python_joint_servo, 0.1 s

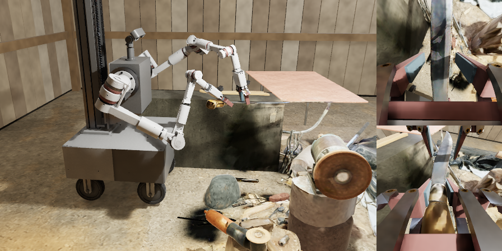R joints 151 -95 -111 -102 25 104 9, 560 -10 585, 67 44 -60, 55 -84 -1, 25. L joints -34 106 35 -48 -126 81 -77, 653 36 588, 28 13 -95, 41 -91 0, 60. Camera 525 -1838 1114, -10 93 -34, 99 11 0
right.servo_j([2.632, -1.656, -1.944, -1.785, 0.441, 1.816, 0.166])
right.gripper.move(0.025)
left.servo_j([-0.595, 1.849, 0.607, -0.845, -2.197, 1.408, -1.345])
left.gripper.move(0.060)

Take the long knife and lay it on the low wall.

right.gripper.move(0.000)
left.servo_j([-0.591, 1.848, 0.608, -0.847, -2.194, 1.401, -1.349])
left.gripper.move(0.061)
